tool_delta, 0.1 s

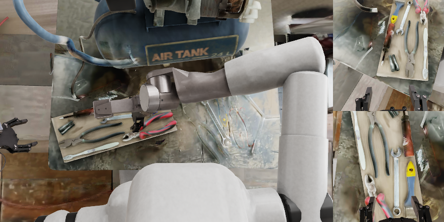R -107 995 165, -35 94 -4, -12 0 99, 69. L -421 977 109, 63 71 33, 47 -1 -88, 70. Camera 1100, 0 98 18, 100 0 0

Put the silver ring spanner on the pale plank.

R494494486500504500501 L500500500500500500501
